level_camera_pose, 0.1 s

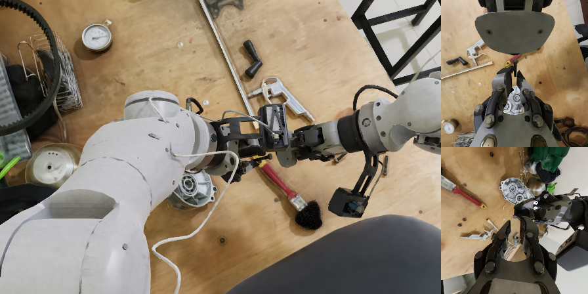R 104 824 210, -77 64 -8, -63 -77 -6, 19. L 52 857 206, 57 82 6, 10 0 -100, 4. Camera 1017, 0 97 26, 100 0 0
R526706303423564492437423494019 L513714301557582506510500400004

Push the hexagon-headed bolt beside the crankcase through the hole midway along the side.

R525707303423564492437423494019 L513714301557582506510500400000
